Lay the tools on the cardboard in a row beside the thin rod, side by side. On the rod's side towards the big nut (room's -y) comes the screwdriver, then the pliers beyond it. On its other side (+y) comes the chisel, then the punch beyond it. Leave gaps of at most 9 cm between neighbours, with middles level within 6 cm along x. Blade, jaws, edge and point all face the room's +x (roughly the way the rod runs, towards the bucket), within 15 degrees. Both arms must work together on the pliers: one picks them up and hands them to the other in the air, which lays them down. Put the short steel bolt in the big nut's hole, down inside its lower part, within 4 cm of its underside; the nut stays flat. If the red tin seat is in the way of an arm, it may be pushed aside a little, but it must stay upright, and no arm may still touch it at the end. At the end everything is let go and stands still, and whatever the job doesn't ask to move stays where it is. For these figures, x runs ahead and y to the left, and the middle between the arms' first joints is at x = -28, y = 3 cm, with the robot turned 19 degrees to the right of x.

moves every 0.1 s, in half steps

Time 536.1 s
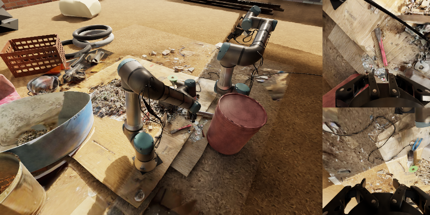C542 R655653638474588540417501445088 L559741478513598484478518596038

L357504499532454536500
L383504501527462528500
L414502501521472519500
L444502500514482512500
L468502500508490508500
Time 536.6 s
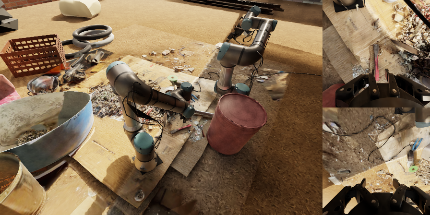C542 R655653638474588540417501445088 L543741478501600499459501591038

L482502499504496505500
L491502499
L497502497
hold
hold
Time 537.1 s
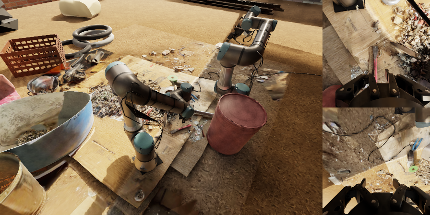C542 R655653638474588540417501445088 L541741478500600500458499591038

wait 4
L498510494
L494520490
L492530486
L490536482
L492540480499498498500
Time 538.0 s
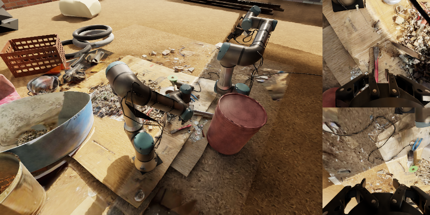C542 R655653638474588540417501445088 L540744476500600500458499591038

L492540480
L492540480
L493530483
L495528487
L495526489
